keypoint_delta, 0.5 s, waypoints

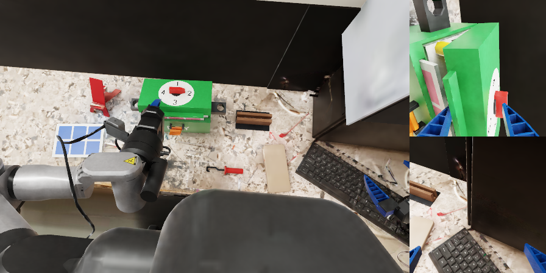R 440 646 81, -25 59 77, 94 -2 33, 102. L -127 722 272, 10 59 80, 8 -81 59, 50. Camera 914, 0 97 26, 100 0 0

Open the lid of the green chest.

L501449554499520486503479516
